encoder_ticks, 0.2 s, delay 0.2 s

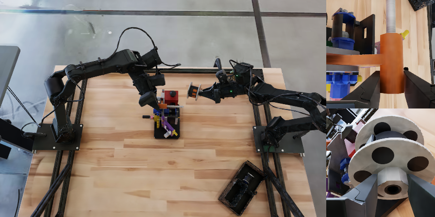R joints -44 71 29 13 -36 25, 162 -146 162, 7 92 -40, 70 -33 -64, 24. L joints 28 108 94 -61 47 11, 79 43 198, -56 -49 -66, -77 1 64, 18. Camera -300 14 1030, 41 1 -91, 1 -100 0
1544,2851,2376,2195,1634,2337,24,2371,3282,3117,1359,2580,2175,18

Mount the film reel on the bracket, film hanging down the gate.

1532,2906,2338,2391,1523,2566,0,2371,3282,3117,1359,2580,2175,0
